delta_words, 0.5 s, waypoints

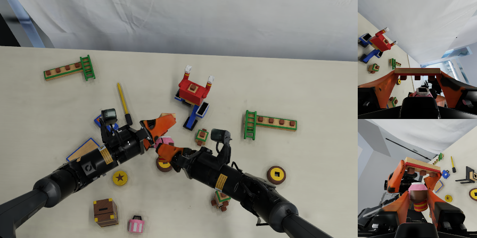R -28 734 301, -85 13 50, 31 91 28, 41. L -34 730 360, 84 4 54, 21 -94 -25, 95. Camera 989, 0 89 46, 100 0 0

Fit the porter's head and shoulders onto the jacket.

R tipaway 0 close 41 L right 1 up 5 near 12 tipaway 1 close 41
